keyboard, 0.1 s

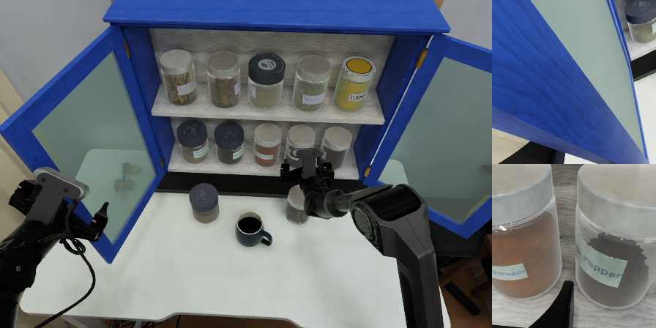R 168 765 610, -3 41 91, 100 -1 3, 90. L -314 530 341, 1 49 87, 86 44 -25, 100. Camera 965, 0 79 62, 100 0 0

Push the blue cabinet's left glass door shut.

R> d1 r4 s13 x1 L> d5 f2 s3 k1 e1 j1
